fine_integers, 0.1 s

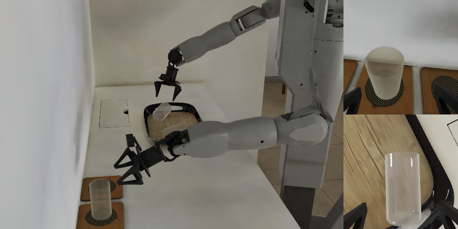R 643 -384 115, 18 42 -89, 98 -17 12, 88. L 636 443 144, 84 32 -44, 38 -92 6, 89. Base. Camera 271 1528 813, 16 -91 -38, -98 -17 0
64304,-38434,11459,-21632,-18764,-6257,8780,63606,44327,14373,-24819,-5400,-15755,8885,0,0,0

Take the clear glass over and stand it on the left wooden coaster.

64306,-39417,11192,-21832,-18836,-5649,8806,63608,44332,14381,-24823,-5391,-15760,9000,-23,-7,1
